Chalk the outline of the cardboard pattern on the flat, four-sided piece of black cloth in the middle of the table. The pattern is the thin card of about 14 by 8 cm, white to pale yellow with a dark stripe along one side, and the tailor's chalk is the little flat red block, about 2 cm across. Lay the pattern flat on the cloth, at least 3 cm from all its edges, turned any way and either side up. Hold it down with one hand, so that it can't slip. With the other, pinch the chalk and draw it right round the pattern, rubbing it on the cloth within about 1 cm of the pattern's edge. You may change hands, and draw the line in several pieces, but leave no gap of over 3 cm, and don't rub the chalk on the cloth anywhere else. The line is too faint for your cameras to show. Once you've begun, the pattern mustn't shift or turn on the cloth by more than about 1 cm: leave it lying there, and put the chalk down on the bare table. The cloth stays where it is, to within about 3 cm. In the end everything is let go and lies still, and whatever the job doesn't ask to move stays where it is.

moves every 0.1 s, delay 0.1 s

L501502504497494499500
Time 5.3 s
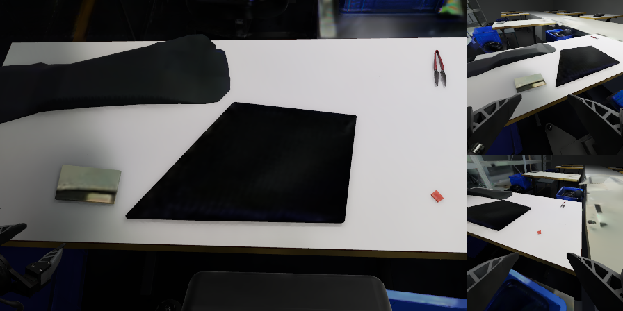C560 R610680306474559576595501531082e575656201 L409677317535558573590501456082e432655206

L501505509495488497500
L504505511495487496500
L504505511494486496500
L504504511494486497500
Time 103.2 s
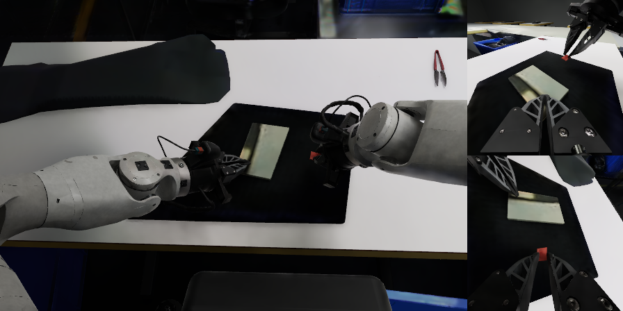C560 R534703366461584537537477590016e601600299 L496707367576550541547500412000e408619299

R515504494499501504490
R515505493498500504490
R516505493498500504490
R517504495499501504490
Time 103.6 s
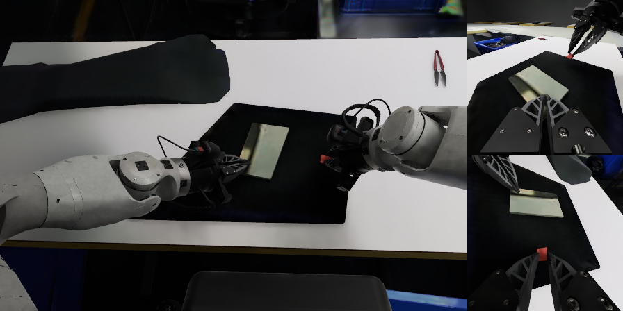C560 R539704365456582536539481590016e606600295 L496707367576550541547500412000e408619299

R517504495499501504490
R517505494499501505490
R516505495498501504490
R517505494498501504490
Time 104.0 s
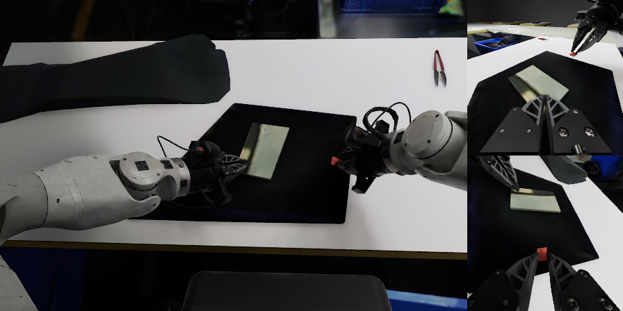C560 R545704363451580536541485590016e609601291 L496707367576550541547500412000e408619299

R516503495499501505490
R518505494499501504490
R516505494499501504490
R516505494498501504490
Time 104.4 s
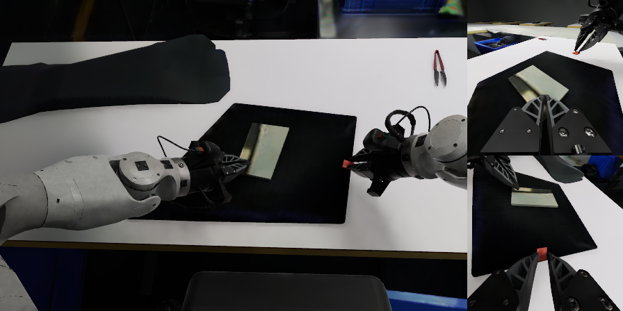C560 R550704362446576536543488590016e612602287 L496707367576550541547500412000e408619299

R517505494498501504490
R516504495499501504490
R516505494498501504490
R516505494498501505490
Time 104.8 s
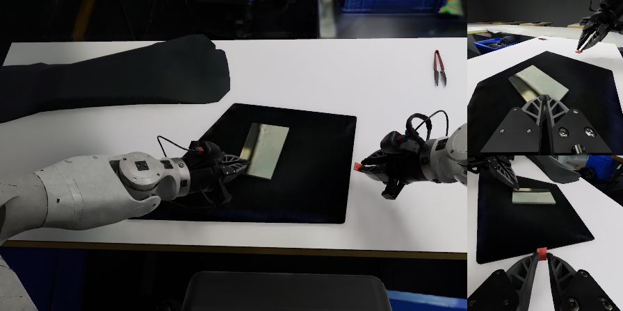C560 R556705360441573534544493590016e614604284 L496707367576550541547500412000e408619299

R517504495499502505490
R516504495499502504490
R513504495499501503490
R512504495499501503490
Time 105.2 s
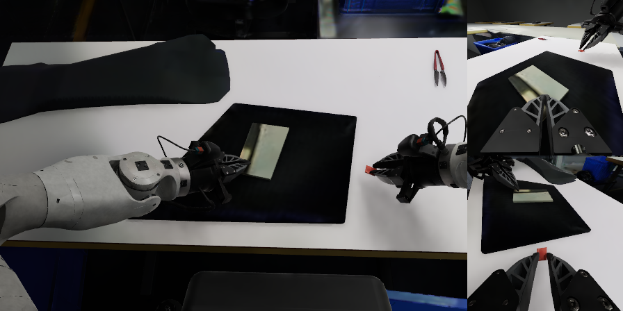C560 R561706359437569535545497589016e616605282 L496707367576550541547500412000e408619299

R511503496499501503490
R511503496499500503490
R509502497499500503490
R507502498
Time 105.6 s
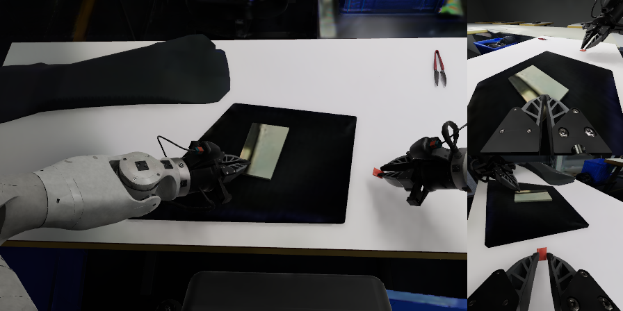C560 R565706357434567534546500589016e616607281 L496707367576550541547500412000e408619299

R504504498
R504505497
R504506497
R503505497
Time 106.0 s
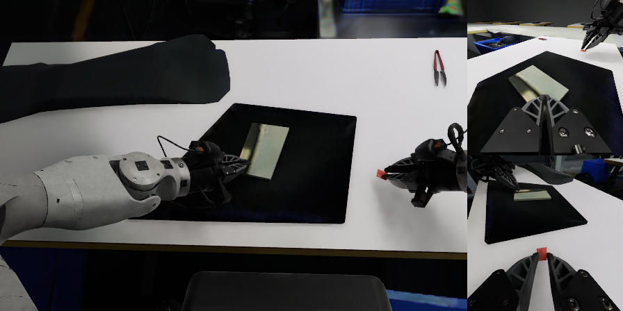C560 R566708357434567534546500589016e616607281 L496707367576550541547500412000e408619299

R502505497
R502505497
R502505497
R502505497
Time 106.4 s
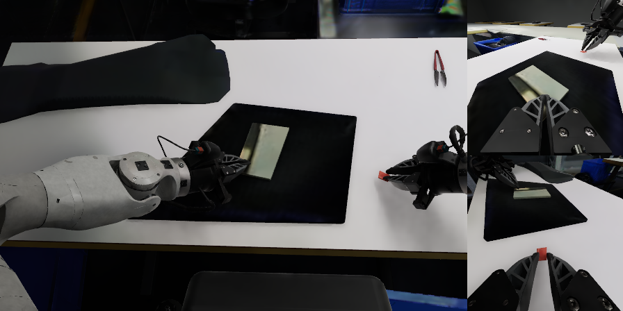C560 R567709357434567534546500589016e616608281 L496707367576550541547500412000e408619299

R502505496
R503505496
R503506496
R502505497
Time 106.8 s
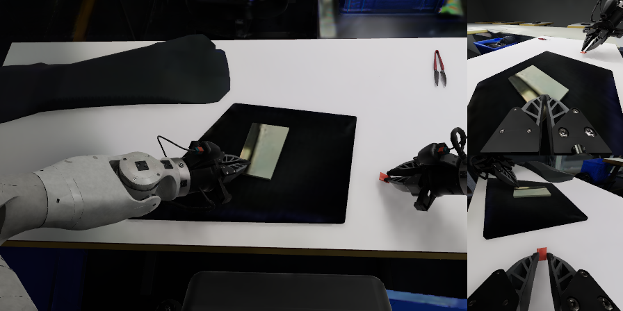C560 R568710356434566535546500589016e616609281 L496707367576550541547500412000e408619299

R501505497
R501505498
R501506497
R500506497
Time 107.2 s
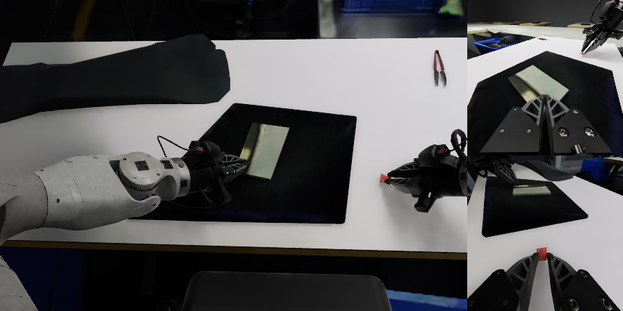C560 R568711356434567534546500589016e616609282 L496707367576550541547500412000e408619299

R500505498
R500503498
R501502498
R501502498
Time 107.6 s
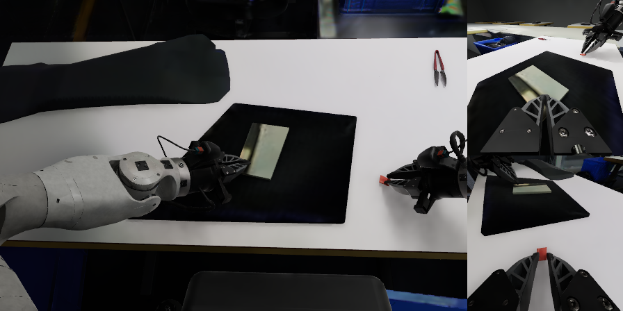C560 R568712356434567534546500589016e616610282 L496707367576550541547500412000e408618299

R501502498
R501502498
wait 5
R500500500500500500527 L500494500500500500540
R500500500500500500527 L500488500500500500540
R500500500500500500521 L500485500500500500540
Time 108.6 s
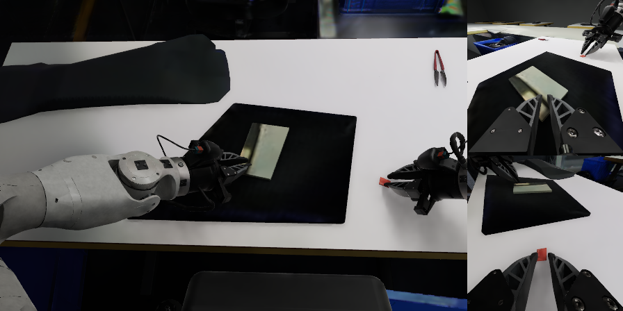C560 R568712356434567534546500589038e616610282 L496705367576550541547500412029e407617298

L501489500500500500540
L501489500500500500539
L500488500500500500525
L500486500500500500509
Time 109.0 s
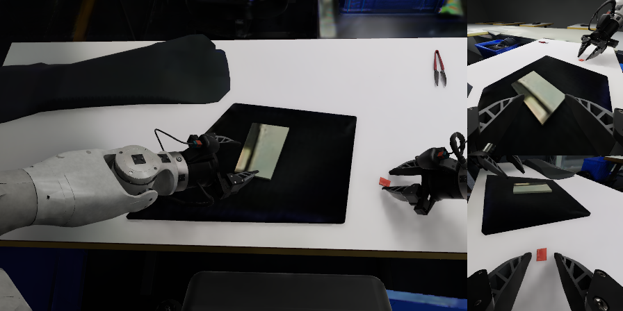C560 R568712356434567534546500589041e616610282 L496700367576550541547501412080e406615297

L501489500
R500496500 L501494500
R500492500
R499489501
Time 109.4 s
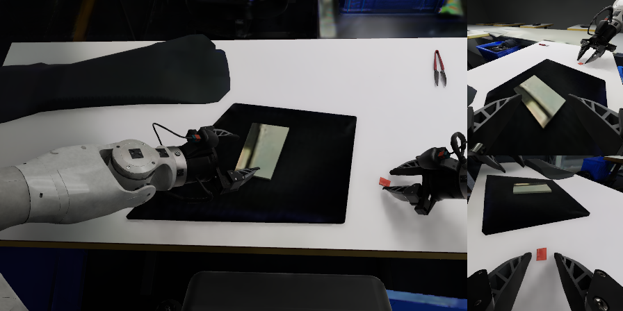C560 R568711356434567534546500589041e616609281 L496697367576550541547501412081e405613297

R498490500
R499491500
R499492499
R499493500
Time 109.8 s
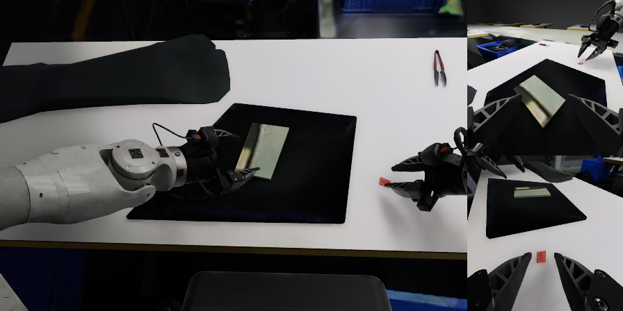C560 R568708356434567534546500589041e617607280 L496697367576550541547500412081e405613297

R498494500
R498494500
R499494499
R499495499
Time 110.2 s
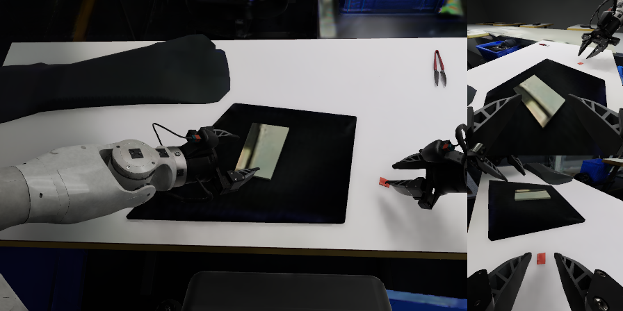C560 R568706356434567534546500589041e618606279 L496697367576550541547500412081e405613297

R499496500
R498495500
R499495500
R499495499
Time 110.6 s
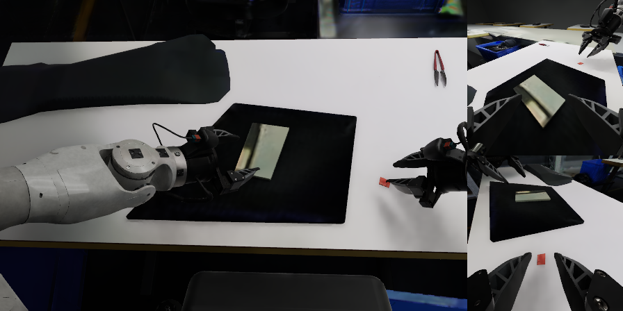C560 R568704356434567534546500589041e618606278 L496697367576550541547500412081e405613297

R499496499
R498496500
R498496500
R499495500
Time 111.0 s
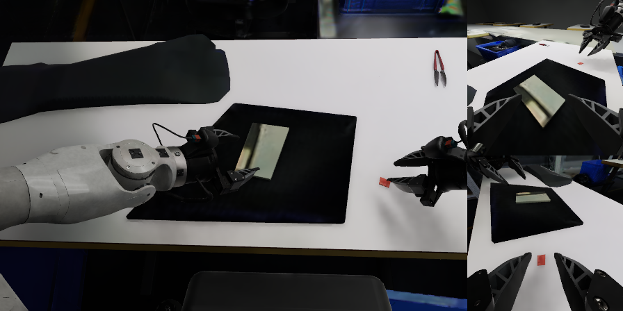C560 R568703356434567534546500589041e619605277 L496697367576550541547500412081e405613297

R499495499
R499496500
R498498500
hold
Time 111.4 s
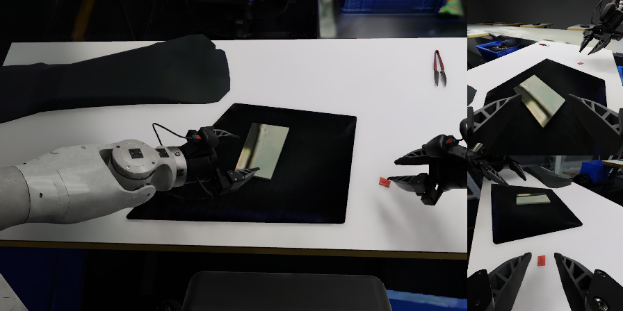C560 R568702356434567534546500589041e619604277 L496697367576550541547500412081e405613297

hold
hold
hold
hold
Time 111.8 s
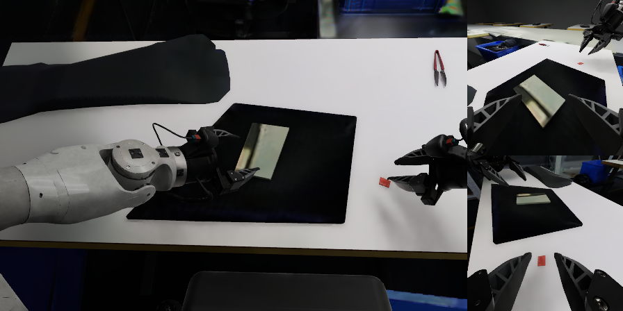C560 R568702356434567534546500589041e619604277 L496697367576550541547500412081e405613297

hold
hold
hold
hold
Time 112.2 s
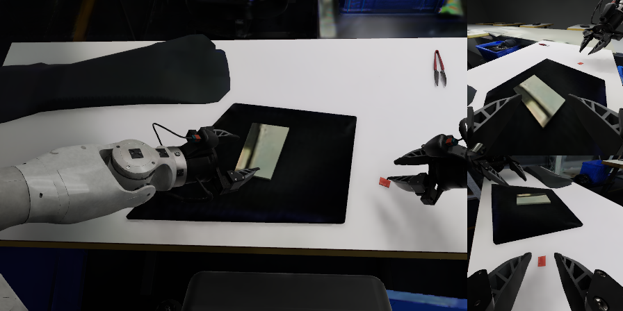C560 R568702356434567534546500589041e619604277 L496697367576550541547500412081e405613297

hold
hold
hold
hold
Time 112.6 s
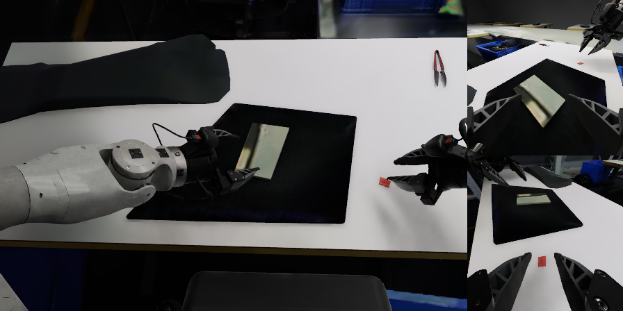C560 R568702356434567534546500589041e619604277 L496697367576550541547500412081e405613297

done
